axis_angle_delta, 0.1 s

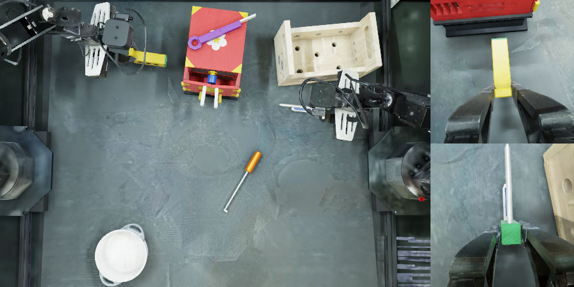R 143 -254 42, 6 43 -90, 99 -11 1, 19. L 258 175 96, -7 -61 -79, -99 13 -1, 17. Camera 3 4 952, 7 -2 -100, 0 -100 2

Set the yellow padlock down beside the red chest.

right position: 0.0 0.0 0.0; rotation: -0.35 0.88 0.31 0.1; gripper: 0.0
left position: 1.3 -1.0 -1.7; rotation: -0.42 0.90 0.10 0.4; gripper: 0.0
